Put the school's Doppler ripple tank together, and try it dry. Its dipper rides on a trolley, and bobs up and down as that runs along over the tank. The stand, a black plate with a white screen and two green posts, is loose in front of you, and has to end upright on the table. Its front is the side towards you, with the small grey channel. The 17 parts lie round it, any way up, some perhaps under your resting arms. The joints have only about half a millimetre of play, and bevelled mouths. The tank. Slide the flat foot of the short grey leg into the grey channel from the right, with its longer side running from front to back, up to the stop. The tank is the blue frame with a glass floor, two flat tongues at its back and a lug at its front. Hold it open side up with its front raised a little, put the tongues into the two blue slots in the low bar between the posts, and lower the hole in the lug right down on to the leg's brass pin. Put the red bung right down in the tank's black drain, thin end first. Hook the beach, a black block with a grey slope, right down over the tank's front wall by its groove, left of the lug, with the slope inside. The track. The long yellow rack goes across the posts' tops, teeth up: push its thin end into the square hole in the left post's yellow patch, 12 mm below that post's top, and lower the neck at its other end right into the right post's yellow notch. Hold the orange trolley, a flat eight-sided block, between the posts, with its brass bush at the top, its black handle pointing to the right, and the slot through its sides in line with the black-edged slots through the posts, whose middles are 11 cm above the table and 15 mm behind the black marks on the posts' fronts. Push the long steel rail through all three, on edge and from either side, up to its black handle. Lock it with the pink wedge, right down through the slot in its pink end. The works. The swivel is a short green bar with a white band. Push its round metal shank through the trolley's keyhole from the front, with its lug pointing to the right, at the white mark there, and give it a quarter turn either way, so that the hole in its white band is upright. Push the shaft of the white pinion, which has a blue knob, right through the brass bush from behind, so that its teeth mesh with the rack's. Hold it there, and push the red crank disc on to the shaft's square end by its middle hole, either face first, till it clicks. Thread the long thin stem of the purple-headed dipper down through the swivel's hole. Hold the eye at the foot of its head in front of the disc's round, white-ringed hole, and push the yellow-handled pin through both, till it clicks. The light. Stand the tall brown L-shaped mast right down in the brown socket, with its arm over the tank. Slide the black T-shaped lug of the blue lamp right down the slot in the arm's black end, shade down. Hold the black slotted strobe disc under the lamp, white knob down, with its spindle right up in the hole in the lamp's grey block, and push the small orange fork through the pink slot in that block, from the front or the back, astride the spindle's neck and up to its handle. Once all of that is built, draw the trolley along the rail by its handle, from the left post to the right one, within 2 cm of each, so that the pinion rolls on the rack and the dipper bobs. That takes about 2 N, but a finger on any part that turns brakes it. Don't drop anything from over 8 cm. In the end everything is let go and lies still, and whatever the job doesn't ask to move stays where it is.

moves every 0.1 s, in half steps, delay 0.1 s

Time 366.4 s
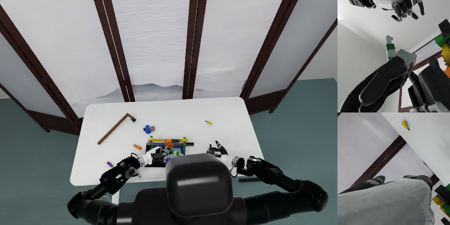C555 R563759373492516598431570483033e632700288 L503752357591463518511565575012e404739288

L498520494450486474493e501506492
L496520495450486474493e499502493
L495520497453488474493
L496520498452488472493
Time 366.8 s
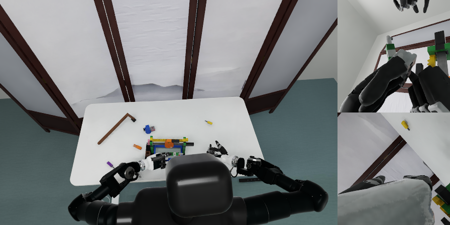C555 R563759373492516598431570483033e632700288 L502756356580457542521585548012e405740286

L499520496452488472493
L499520496452486472493e502504490
L498520494450486471493e499502493
L495520497453488474493
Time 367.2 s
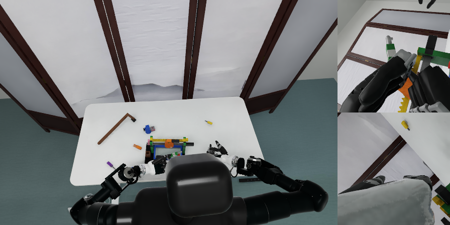C555 R563759373492516598431570483033e632700288 L502759355566460564537591518012e407743283

L495520497453488474493
L499520496450486471493
L499520496452486470493
L498520494452486470493e501502492
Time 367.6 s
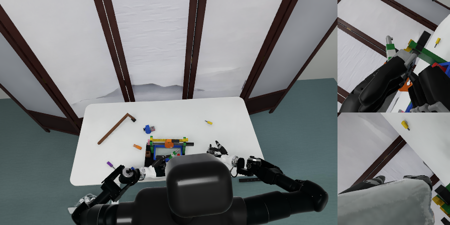C555 R563759373492516598431570483033e632700288 L501763354552475582555583491012e408746279

L498520494452486470493e496498495
L493520498456486471493
L495520497455486470493
L499520496453486468493
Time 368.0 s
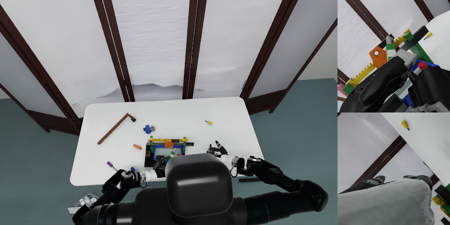C555 R563759373492516598431570483033e632700288 L500767354539495592574561472012e409747276

L499520496453486468493e504504489
L499520496453484468493e499500493
L495522497456484471493
L496522495456484469493
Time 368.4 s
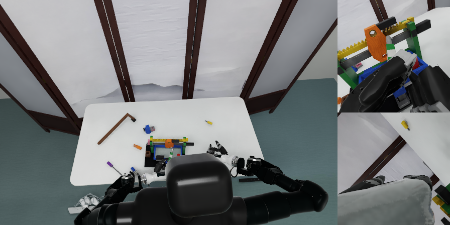C555 R563759373492516598431570483033e632700288 L500770353531519593589529465012e411749273

L497520497455484467493
L499522498457484466493e502502496
L500522500458484467493e497498503
L496516511476490483493
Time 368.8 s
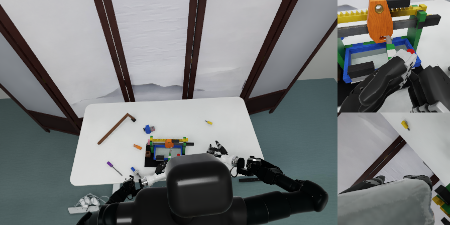C555 R563759373492516598431570483033e632700288 L499774352528542586596494472012e414750270

L500508516492496494493
L501502514
L501498514e489492527
L502498509e488490523
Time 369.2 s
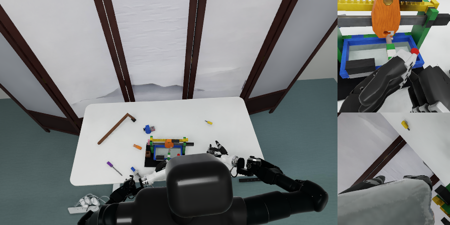C555 R563759373492516598431570483033e632700288 L499776355528547584596487476012e414751272

L497498505
hold
hold
hold
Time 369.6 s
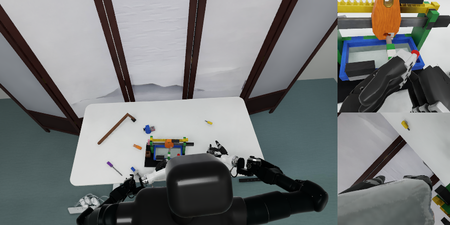C555 R563759373492516598431570483033e632700288 L499776356528547584596487476012e413750274

hold
L500500500504492502493
L498502501508486504493
L505502496504492502493
L505500496
hold
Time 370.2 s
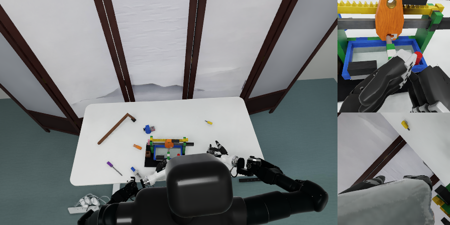C555 R563759373492516598431570483033e632700288 L499776356521544587598490481012e414751272

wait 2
L501500502
L501498504
L501500507
L501500507
L499500508
L499500511
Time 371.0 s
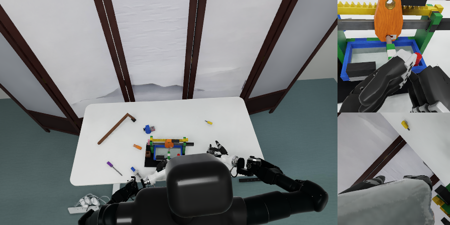C555 R563759373492516598431570483033e632700288 L499776356521544587598490481012e415751273

L500500513
L500500513
L499498511
L497498513
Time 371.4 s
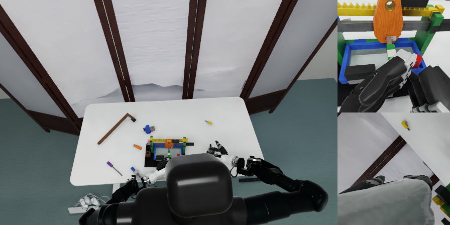C555 R563759373492516598431570483033e632700288 L500776358522544587598490481012e415751274

L497498513
L496498511
L496498508
L495498507
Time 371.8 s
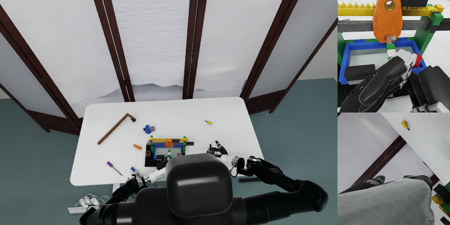C555 R563759373492516598431570483033e632700288 L500777359522544587598490480012e415751275

L495498507
L495498507
L495498507
L495498507
L495498507
L495498507
L495498507
L495498507
L495498507
L497498505
L498498504
L498498504
L497498503
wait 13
L502502496503498500493
L504504489506496501493
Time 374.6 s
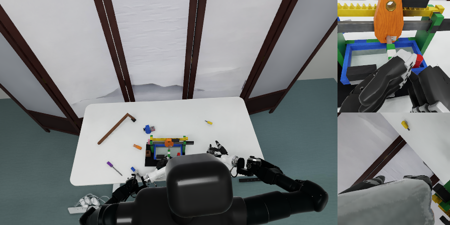C555 R563759372492516598431570483033e632700288 L499776359521544587598490482012e415751274

L507506487504498499493
L510508487
L510510487
L510508490
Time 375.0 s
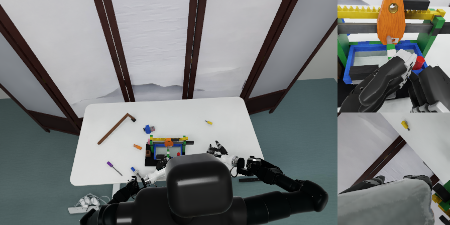C555 R563759372492516598431570483033e632700288 L498776359518540590598490484012e416752273

L510508490
L510508490
L510508490
L506506492
L503504495
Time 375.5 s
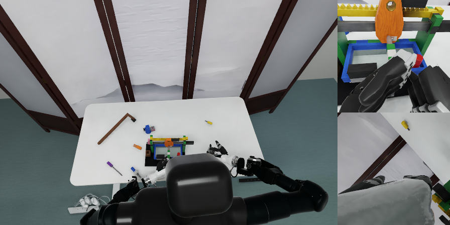C555 R563759372492516598431570483033e632700288 L499776358519541589598490483012e416752273

L503502497
hold
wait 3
L496498501496498501493
L493496504491496502493
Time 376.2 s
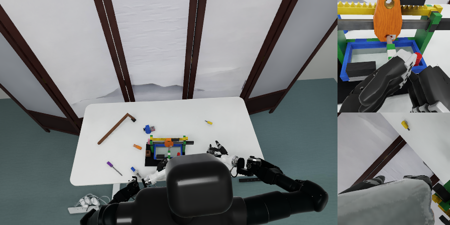C555 R563759372492516598431570483034e632700288 L500777358519542589598490483012e416752273

L493494504493496501493
L496498501
L497498503
L497498503
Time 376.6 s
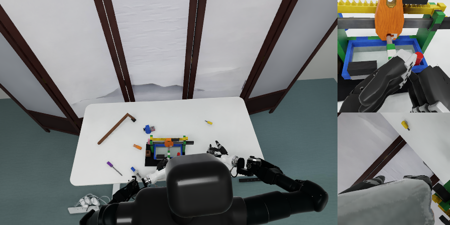C555 R563759372492516598431570483034e632700288 L499777358518546587598490485012e416752272

L497498503
L497496503
L497498503
hold
hold
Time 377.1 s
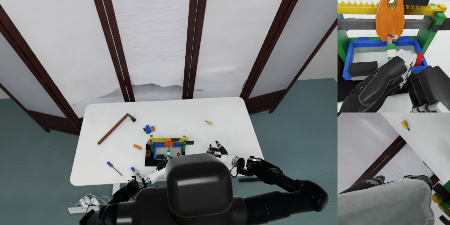C555 R563759372492516598431570483034e632700288 L499776358518546587598490485012e416752272

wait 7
L499498506
L499498508
L502498509
L502500509503500500493
L502500512
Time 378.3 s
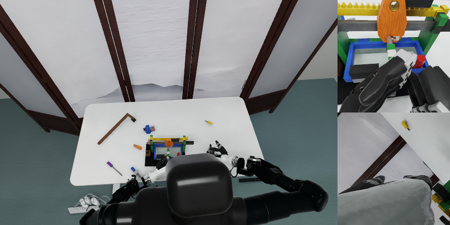C555 R563759372492516598431570483034e632700288 L498776360517546587598490485012e416752273

L502500512
L501498507
L501498504
L501498504
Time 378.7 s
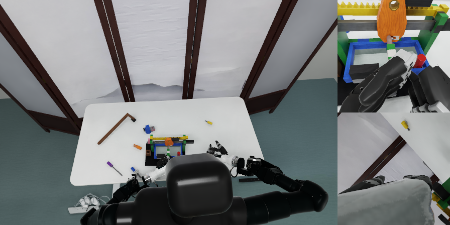C555 R563759372492516598431570483034e632700288 L499777361517545588598490485012e416752274

L501498504
L500498503
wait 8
L502500496506498501493
L504504492510496500493
L504504492504496499493
L505506493
L505504493
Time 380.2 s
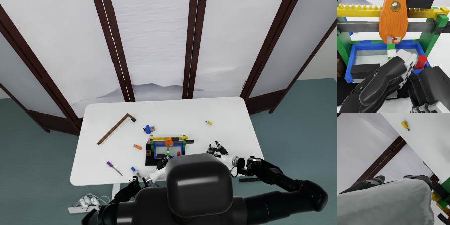C555 R563759372492516598431570483034e632700288 L498777361514541590599491488012e418753273

L505502493
L505502493
L505502493
L503502495
L503502497
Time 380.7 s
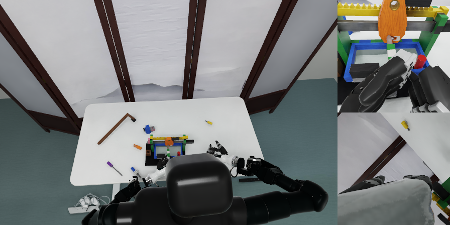C555 R563759372492516598431570483034e632700288 L499777361515541590599491488012e418753273

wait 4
L502496499494500499493
L502490496490498500493
L499488498
L497496500
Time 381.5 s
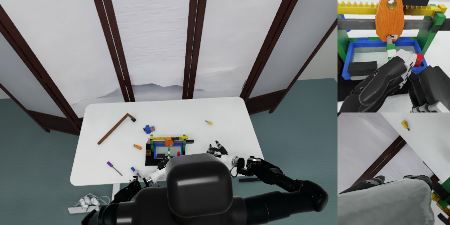C555 R563759372492516598431570483034e632700288 L500776360515545588599490488012e418753272

L497500503
L497498503
L497498503
L497498503
hold
hold
hold
hold
L498500501
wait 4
L499500506
L499498508
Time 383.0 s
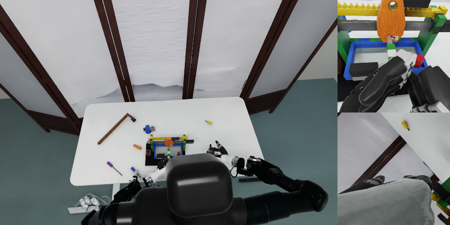C555 R563759372492516598431570483034e632700288 L499776360514545588599491489012e417753272

L500498510
L502500509
L500500510499500498493
L500500513
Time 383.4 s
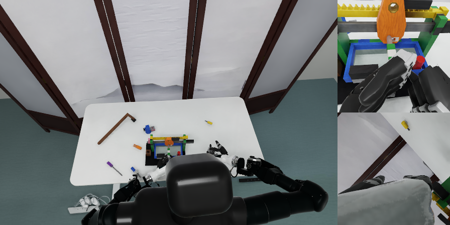C555 R563759372492516598431570483034e632700288 L499776361515546588599490488012e417753273

L499500511
L498498507
L497498505
L497498505
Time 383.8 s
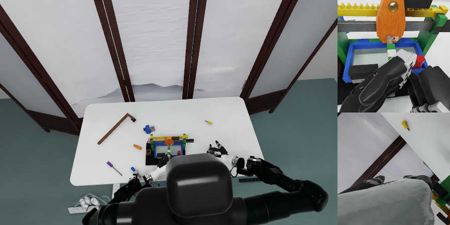C555 R563759372492516598431570483034e632700288 L500776362515546588599490488012e418753274

L497498505
L497498505
L497498505
L497498505
L498498504
L498498504
L497498505
L497498505
L498498504
L500500500504498502493
L501502494507496502493
L502502493504496499493
L503504495
L503504495
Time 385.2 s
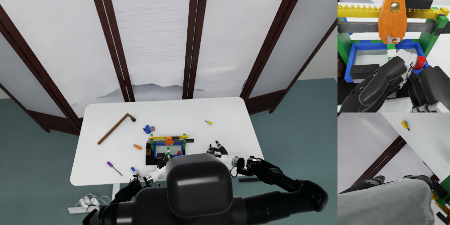C555 R563759372492516598431570483034e632700288 L499776362513543589599491490012e418753273

L505502496
L505502496
L505502496
hold
hold
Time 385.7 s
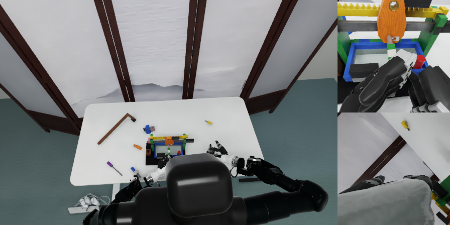C555 R563759372492516598431570483034e632700288 L500776362513543589599491490012e419754273

hold
hold
L502500499497500500493
L503502497493500501493
L503498497
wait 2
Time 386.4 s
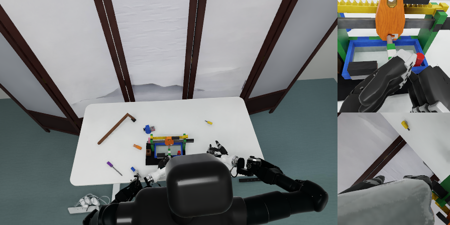C555 R563759372492516598431570483034e632700288 L500777361513546588599491490012e419754273

hold
L498498501
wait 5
L499498506
L499498508
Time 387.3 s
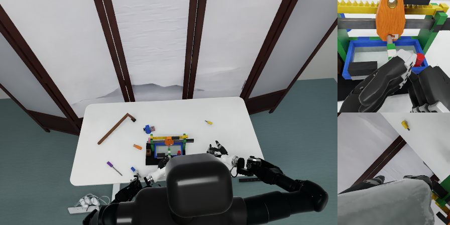C555 R563759372492516598431570483034e632700288 L500776361513546588599491490012e419754273

L499500511
L500502510
L500500513
L499500514
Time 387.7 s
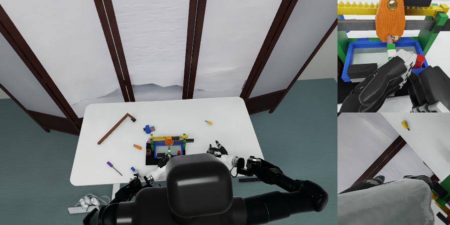C555 R563759372492516598431570483034e632700288 L500777362514546588599491489012e419754274

L499498511
L496498508
L498498507
L498498507
L498498507
L497498505
L497498505
L497498505
L497498505
L497498503
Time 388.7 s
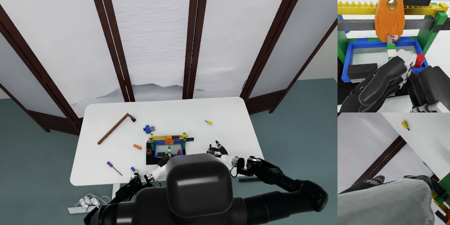C555 R563759372492516598431570483034e632700288 L500777364514546588599491490012e419754275

L497498503
L497498503
L497498503
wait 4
L502504496503498500493
L506506492506496501493
L508508491
L508506491
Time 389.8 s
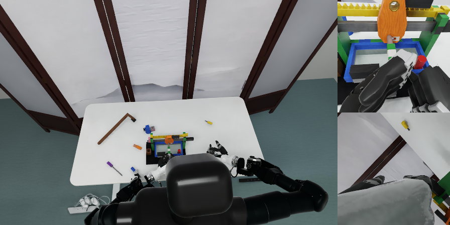C555 R563759372492516598431570483034e632700288 L500776364511543589599491492012e420754274

L506506492
L506506492
L508506491
L508506491
L508506494
L505504496
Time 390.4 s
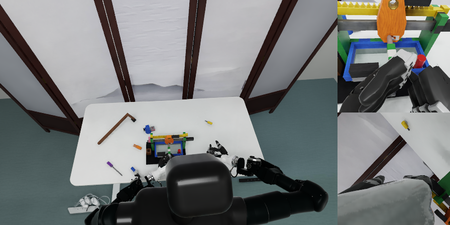C555 R563759372492516598431570483034e632700288 L500777364511544589599491492012e420754274

L503502497
hold
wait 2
L501496504
L499494508498500501493
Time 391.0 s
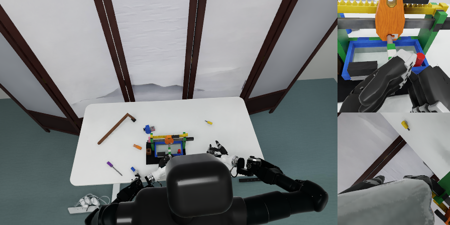C555 R563759372492516598431570483034e632700288 L501777363511544589599491492012e420754274

L499492511497498500493
L499492511497498500493
L500492510
L497490513497500500493
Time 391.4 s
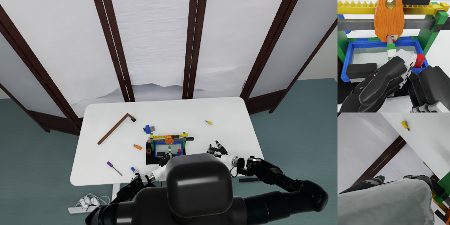C555 R563759372492516598431570483034e632700288 L501777365511546588599492492012e420754275

L498490510
L498492507
L497492505
L497492505
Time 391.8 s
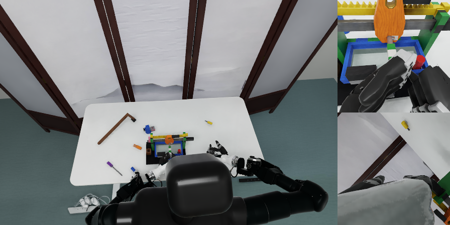C555 R563759372492516598431570483034e632700288 L501777365511548587599492492012e420754276

L497492505
L497492505
L497492505
L498494504
L501496502
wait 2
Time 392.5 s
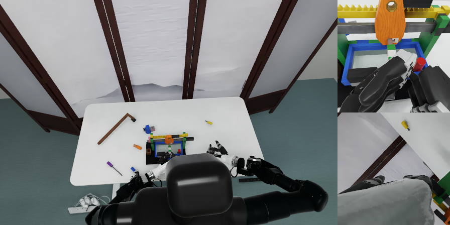C555 R563759372492516598431570483035e632700288 L501776366511547587599492492012e420754276

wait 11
L499500506
L499498511
L499498514
L497498515
L497498515
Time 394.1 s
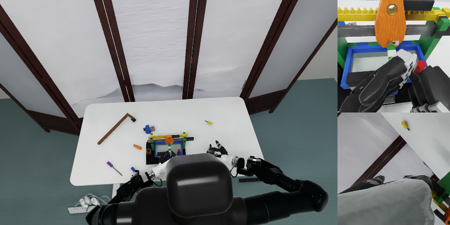C555 R563759372492516598431570483035e632700288 L501776368511547587599492492012e421754278

L497498515
L497498513
L496500508
L497500505
